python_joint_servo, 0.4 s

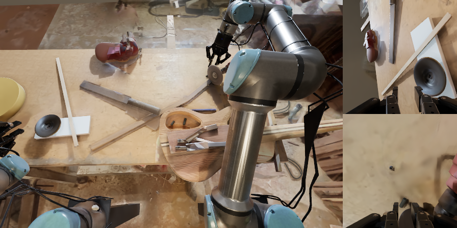R joints 81 -36 48 -75 -80 -157, 716 -238 51, -42 24 -88, -55 -83 3, 24. L joints 135 -91 149 -185 -134 -48, 320 552 166, 80 -18 -57, -56 13 -82, 30. Camera 77 1 757, 45 -2 -90, -1 -100 1
right.servo_j([1.418, -0.632, 0.843, -1.312, -1.394, -2.744])
right.gripper.move(0.024)
left.servo_j([2.351, -1.588, 2.597, -3.236, -2.339, -0.832])
left.gripper.move(0.030)

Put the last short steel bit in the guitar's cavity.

right.servo_j([1.425, -0.652, 0.935, -1.391, -1.391, -2.738])
right.gripper.move(0.023)
